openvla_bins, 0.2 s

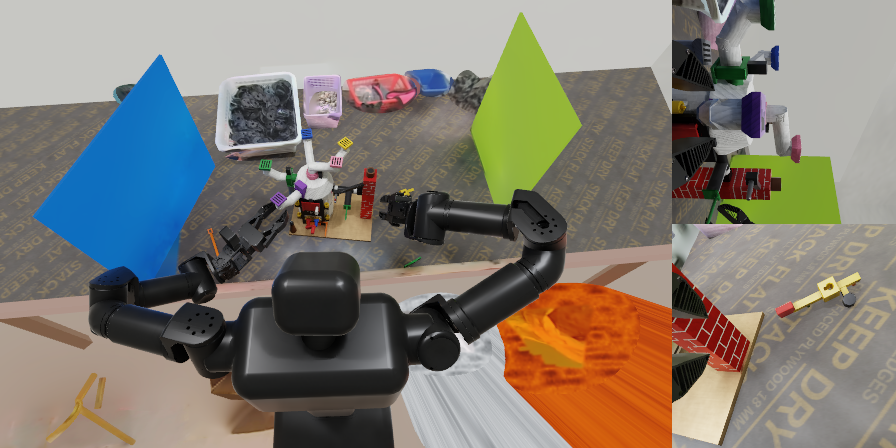R 158 -55 1237, -26 -10 96, -11 99 8, 29. L -173 -44 1164, 65 -72 25, 75 56 -34, 40. Camera 1178, -1 -49 -87

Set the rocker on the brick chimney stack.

136 119 145 125 130 105 76 128 128 128 128 128 128 111
